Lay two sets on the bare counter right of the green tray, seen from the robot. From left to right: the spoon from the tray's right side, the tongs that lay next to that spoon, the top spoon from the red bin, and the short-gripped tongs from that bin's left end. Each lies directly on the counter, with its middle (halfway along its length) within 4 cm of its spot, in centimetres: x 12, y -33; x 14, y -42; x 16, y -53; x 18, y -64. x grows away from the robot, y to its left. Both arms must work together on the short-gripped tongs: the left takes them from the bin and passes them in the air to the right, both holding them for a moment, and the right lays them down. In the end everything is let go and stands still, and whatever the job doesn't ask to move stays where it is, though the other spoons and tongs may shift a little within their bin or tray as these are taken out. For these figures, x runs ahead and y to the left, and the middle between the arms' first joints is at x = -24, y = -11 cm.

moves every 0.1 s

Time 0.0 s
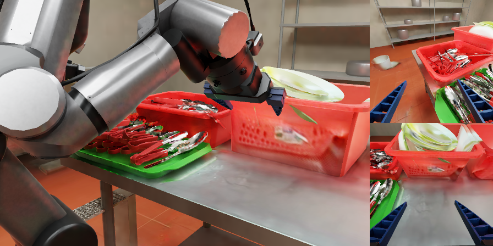C515 R537540423543559568584500446101e455524346 L430538541585525546547499412102e345524450

R498501506500500501460
R497501512500499502460
R496500516500499502460e511498498
R497500515500499501465e512497496
R495501516500498501477
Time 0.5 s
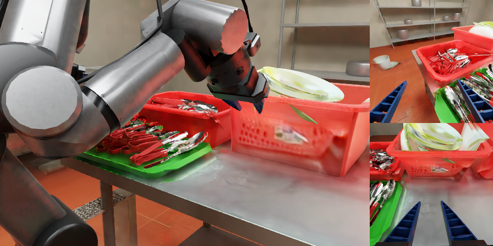C515 R535541428541561568584503446038e459524346 L430538541585525546547499412102e345524450

R496501516500499502490
R496501516
R497500514500498501500e512497497
R496500514e514495495
R497501513499499501500
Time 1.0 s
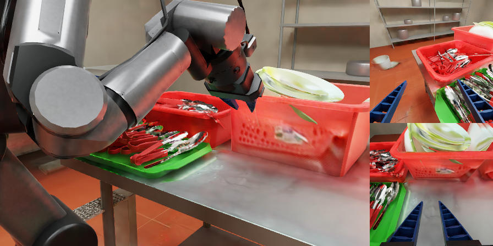C515 R533542435539562568585505447033e464524347 L430538541585525546547499412102e345524450

R496501515500499502500
R496500516500498502500
R497502516e515498502
R497501516500499502500e516497500
R496502515
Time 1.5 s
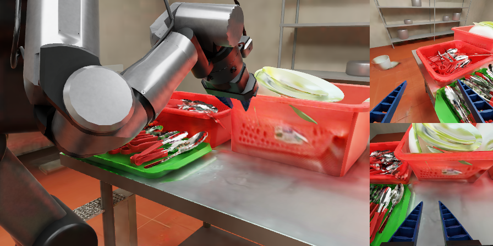C515 R532542442535564568585508449033e470524349 L430538541585525546547499412102e345524450

R497501512500499501500
R496501513500499502500
R497501514e516497503
R497500516500499502500e517495502
R496502515
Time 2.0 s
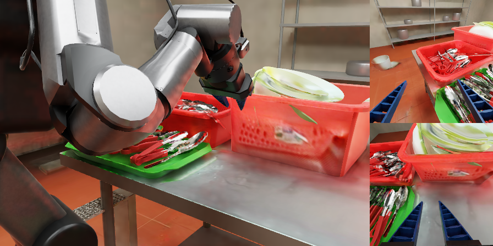C515 R530543449533565569586510449033e475524352 L430538541585525546547499412102e345524450

R497501515500499502500
R496501516e514498506
R497501516500499502500e516496505
R497501513
R497501512500499501500
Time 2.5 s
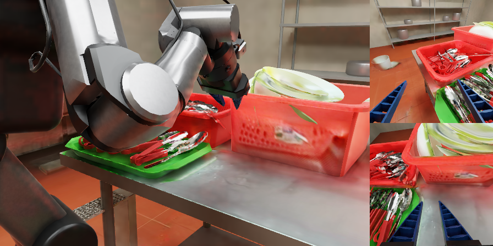C515 R528544456530566569586513451033e481524356 L430538541585525546547499412102e345524450

R497501514500499502500
R496502515e515496507
R497501516500499502500e516495506
R496502515
R497501515500499502500
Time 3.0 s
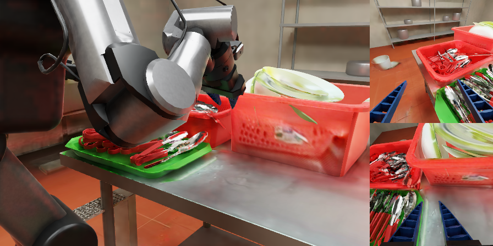C515 R526545463527567569586516451033e486523360 L430538541585525546547499412102e345524450

R496501515
R497500513e513495506
R496501513500499501500e514494505
R497502513
R497501515500499501500
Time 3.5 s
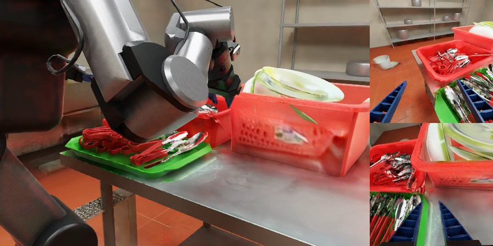C515 R525546469524568569586518452033e490522364 L430538541585525546547499412102e345524450

R496501516
R497501516
R496502515500499501500e511496510
R496501514e512494508
R498501512
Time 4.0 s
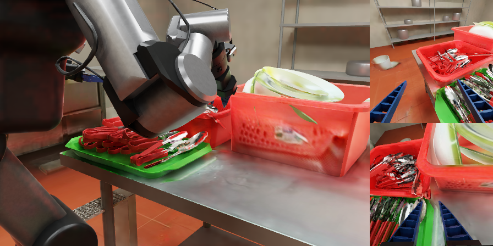C515 R523547476523568569586519453033e493522370 L430538541585525546547499412102e345524450

R497501512500500501500
R497501512
R498501511
R498501509e507496505
R497501508e508495503
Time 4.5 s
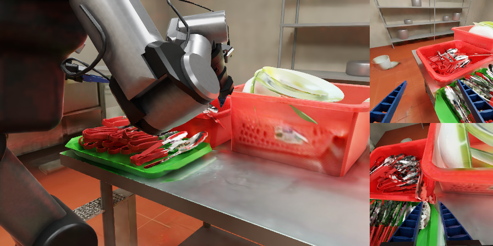C515 R521548481522569569586520453033e494522374 L430538541585525546547499412102e345524450

R499500507
R499500507
R499500507
R498500506
R499500505
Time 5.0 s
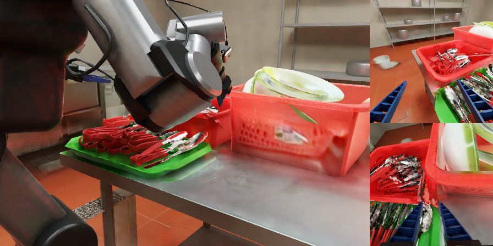C515 R521548484522569569586520453033e496521376 L430538541585525546547499412102e345524450

R499501505e506495502
R499501505e507495502
R500500505
R500500505
R499500506
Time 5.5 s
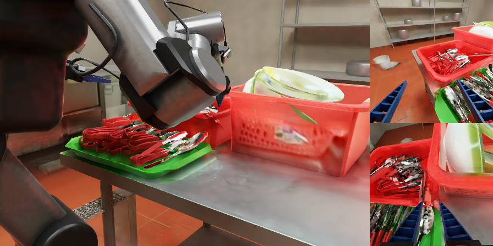C515 R520549486522569569586520453033e497520377 L430538541585525546547499412102e345524450

R498500506
R499500506
R499501505e505496503
R499500503e506496501
hold
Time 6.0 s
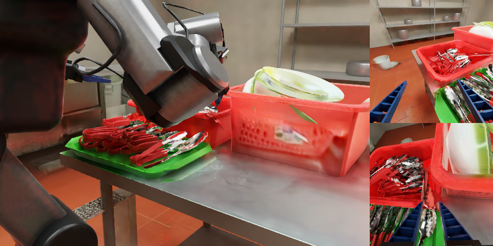C515 R519549488522569569586520453033e498520379 L430538541585525546547499412102e345524450

hold
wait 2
R500502502
R499504504500501500500
R497506504
R496505504500501500500
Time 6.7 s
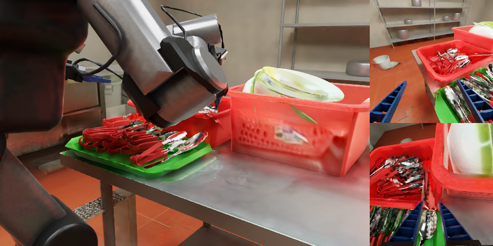C515 R519550490523569569586520452033e498520380 L430538541585525546547499412102e345524450

R498505503
R499505502
R500505501
R500506501
R499506501
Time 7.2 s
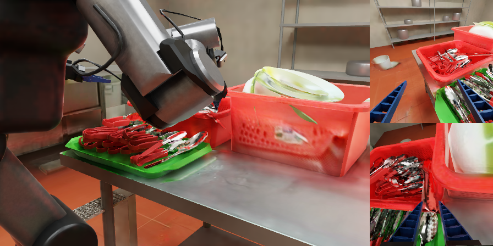C515 R519552491523568569585520452033e497521381 L430538541585525546547499412102e345524450

R499507501
R499506501
R499507501
R499507501
R499507501
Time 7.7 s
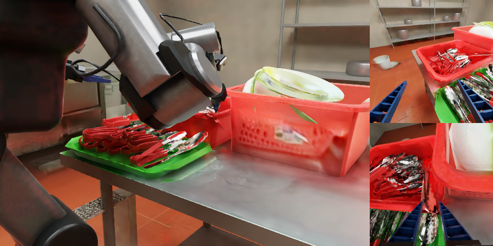C515 R519555492523568569585520452033e496522381 L430538541585525546547499412102e345524450

R500506501
R500504501
R499503500
hold
hold
hold
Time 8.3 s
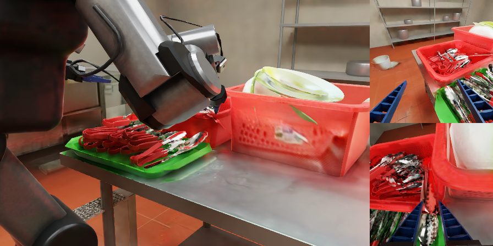C515 R519556492523568569585520452033e496522381 L430538541585525546547499412102e345524450

R499501499500500500467
R500501499500500500467
R500501500500500500478
R500500500500500500478
R500500500500500500478
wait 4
R499495498
R498489497501500499490
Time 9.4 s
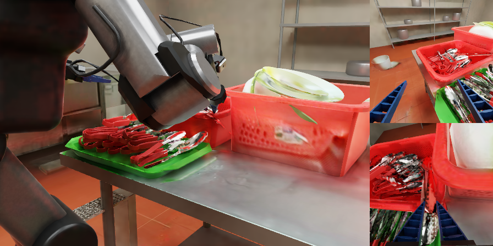C515 R518555492523568569585519452023e495522381 L430538541585525546547499412102e345524450

R498488497
R499488495502499497490
R499488492503497497490
R498488490504496497490
R499488489503497497490
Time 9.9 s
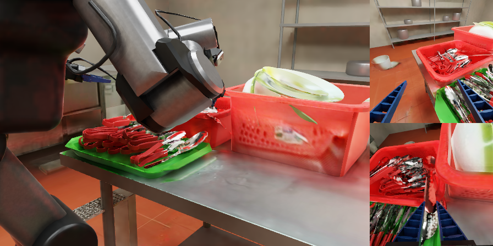C515 R517550488523565573588518456023e496521375 L430538541585525546547499412102e345524450

R499490491503498497490
R498490491503497497490
R498492488503496497490
R498491488504496497490
R498491487504496497490
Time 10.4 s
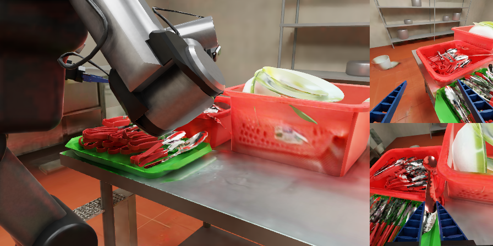C515 R515546483521559578592516463023e496519366 L430538541585525546547499412102e345524450

R497491487503495497490
R498491487503495497490
R499493491502497498490
R500494490502497498490
R498493489503496498490
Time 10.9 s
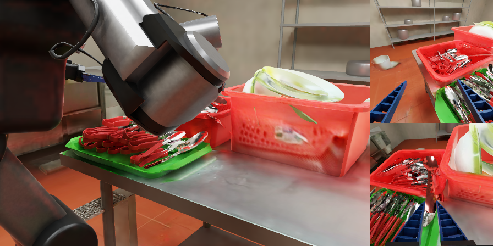C515 R514543477517555582595514471023e496515356 L430538541585525546547499412102e345524450

R499493486503496497490e496490478
R498494486503496497490
R499493486503496498490
R499494486503495498490
R500494489502496497490
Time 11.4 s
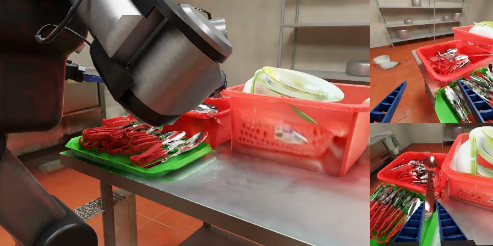C515 R513540471513550585597511479023e495508346 L430538541585525546547499412102e345524450

R500497488501497498490
R500496487502496498490
R501497485502496498490
R501498484501496498490
R501499484501496498490
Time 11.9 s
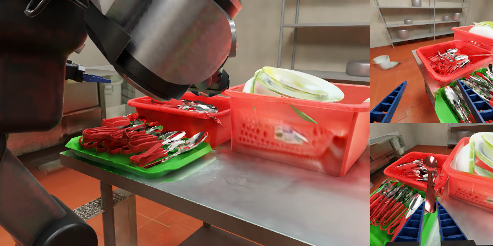C515 R512538464508547588599509487023e497497338 L430538541585525546547499412102e345524450

R502498484501496498490
R502499484501496498490
R501499487501497498490
R501502487500497498490
R501501486500496499490
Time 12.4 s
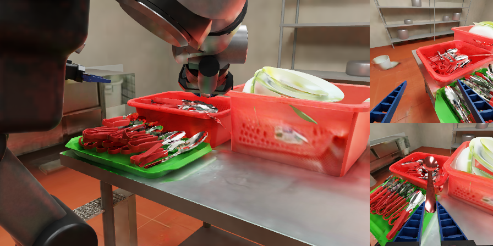C515 R512537457503545589600506493023e500482334 L430538541585525546547499412102e345524450

R502502484499496499490
R503503484499496498490
R503502486500496498490
R503501486500496498490
R502500486500495498490
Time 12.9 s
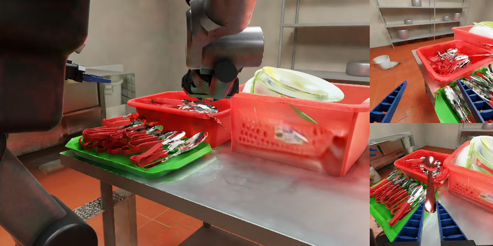C515 R513539449498545589600505500023e507463337 L430538541585525546547499412102e345524450

R502500487500496498490
R504500487500497498490
R504501487
R505502487501498498490
R504502486
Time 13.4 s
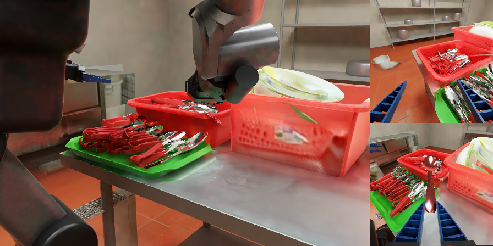C515 R515539443495544590600502505023e507457338 L430538541585525546547499412102e345524450

R504503485500498499490
R503503485
R504503486500499499490
R503503487500498499490
R505504487500500499490
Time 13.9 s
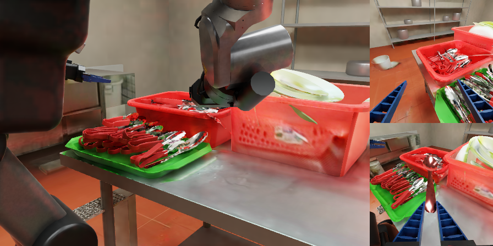C515 R516541436493544590600500508023e507454338 L430538541585525546547499412102e345524450

R506504487
R506505486500502499490
R506505487
R505505487500502499490
R506505487500502499490
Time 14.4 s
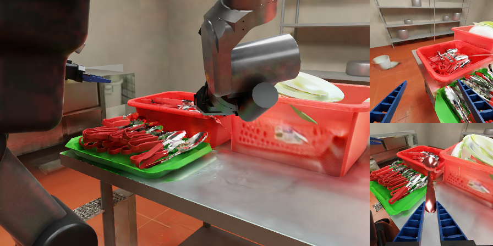C515 R519543429497543590600498505023e507454338 L430538541585525546547499412102e345524450

R506505487500502499490
R506505488500502499490
R505505488501503499490
R506505488501503499490
R506506488500504500490
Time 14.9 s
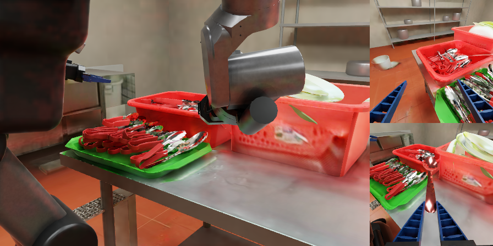C515 R522546423502543590600496500023e506455337 L430538541585525546547499412102e345524450

R507506489500504500490
R506506488500503500490
R506506488501503499490
R507505488501504499490
R506505489500504500490
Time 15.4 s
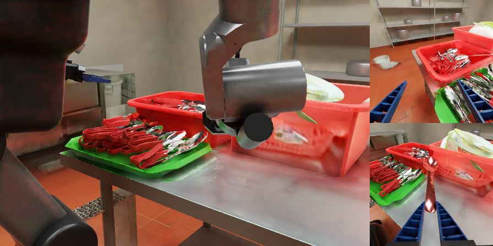C515 R525549417508542590600495493023e505456336 L430538541585525546547499412102e345524450

R506505489500503499490
R506506489501504499490
R507507489501504499490
R506506489500504499490
R507505489500504499490
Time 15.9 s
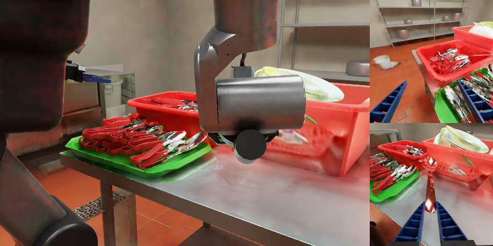C515 R529552411515542590599493487023e504459334 L430538541585525546547499412102e345524450

R506506488500504500490
R507506488501504500490
R506506490501504499490
R507507491500504499490
R507507491500505499490
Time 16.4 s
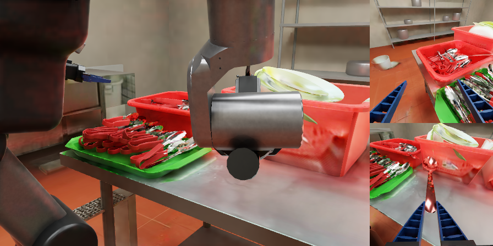C515 R532556406522541588598492480023e503462333 L430538541585525546547499412102e345524450

R508507490500506499490
R507507490500506500490
R508507491500505499490
R508507491501505499490
R508507491501505499490
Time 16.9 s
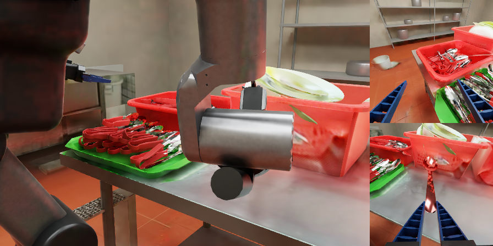C515 R536560401531541586595490470023e501466331 L430538541585525546547499412102e345524450

R508508492500506499490
R509508493500507499490
R509508493500507499490
R509508493500507499490
R508509493500507499490
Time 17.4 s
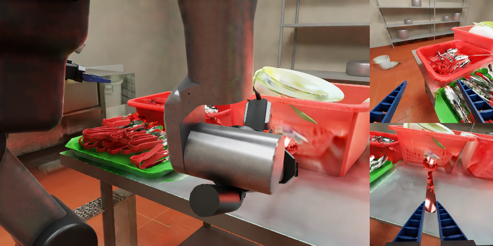C515 R540565396542541581590488459022e499471329 L430538541585525546547499412102e345524450

R507507494500505499490
R507508495500505500490
R509509495500506499490
R508510495501506499490
R508510495501506499490
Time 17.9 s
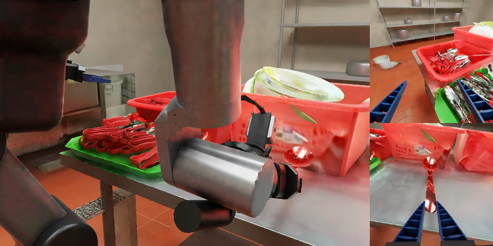C515 R543570393550541576586488450022e496476328 L430538541585525546547499412102e345524450

R509510495500506499490
R509509496500506499490
R507506498501504499490
R505506500
R504507501501501499490
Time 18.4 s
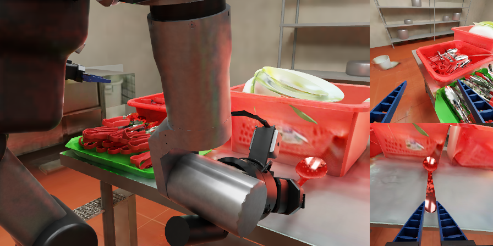C515 R546575390556541572582487444022e493482328 L430538541585525546547499412102e345524450

R503508502
R502508502
R502507502500501500490
R502506502
R502504502
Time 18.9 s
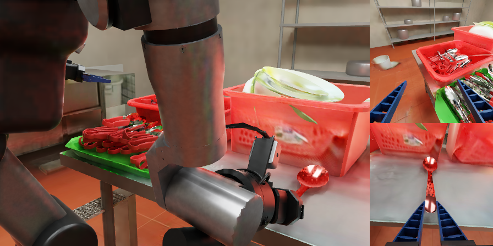C515 R546579390557541571581487443022e492486328 L430538541585525546547499412102e345524450

R503503502
R502504502
R502503502
R502503502501501499490
R502503502
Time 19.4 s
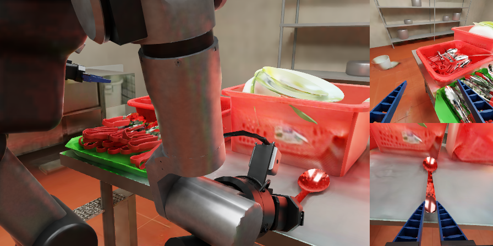C515 R546582389558541571580486442022e491489329 L430538541585525546547499412102e345524450

R502503503
R503503502
R502504502
R501504501
R501504501
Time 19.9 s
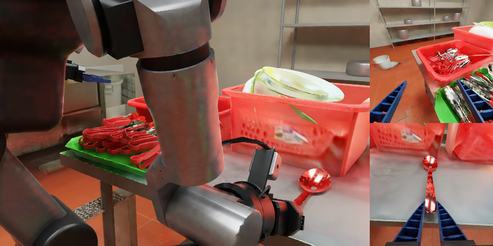C515 R547584390558540571580486442022e490491329 L430538541585525546547499412102e345524450

R501504501
R501503501
R501501501
hold
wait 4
R500499501500501500514
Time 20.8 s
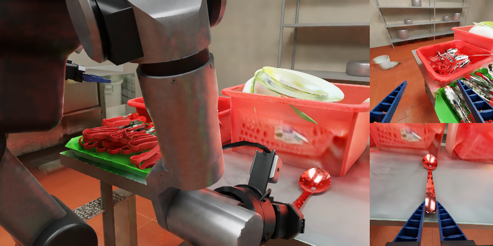C515 R547585390558540571580486442023e490492330 L430538541585525546547499412102e345524450

R500499501500501500510
R500499500500500500508
hold
R499494501500498503500
R498488503500497506500
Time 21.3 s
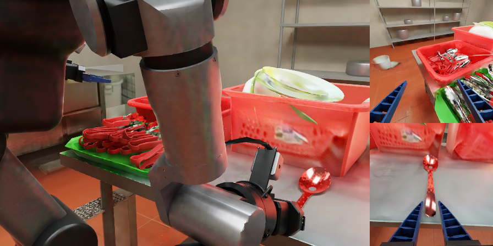C515 R547583390556541572581489443032e492490330 L430538541585525546547499412102e345524450

R498486503500495507500
R497486502501495508500
R499490502500497504500
R498491505500497503500
R495490508500497506500
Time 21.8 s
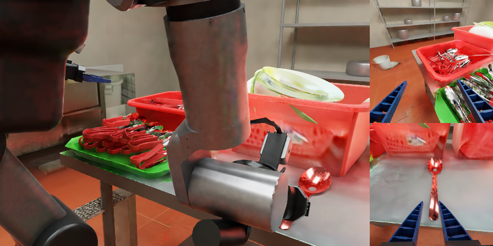C515 R546578392547547575585498448032e496481330 L430538541585525546547499412102e345524450

R495488508499496506500
R495487509500496506500
R494487508500496506500
R496491506500498503500
R495495508499499502500
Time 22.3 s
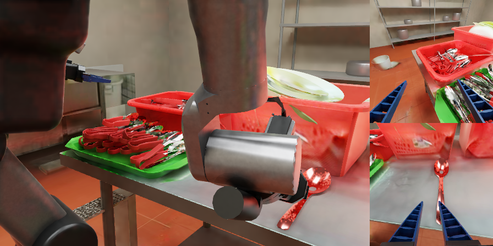C515 R543573395539551577588506452032e500472331 L430538541585525546547499412102e345524450

R492497511498500502500
R491495512498499502500
R490495512
R491496511498500502500
R490496512498500503500
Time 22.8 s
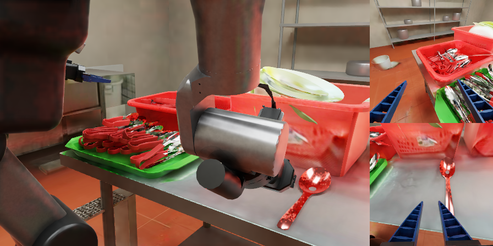C515 R539571400537555575587507452032e501469331 L430538541585525546547499412102e345524450

R490495513498499502500
R493496509
R492497509499500501500
R491499510498501502500
R489498513498500502500
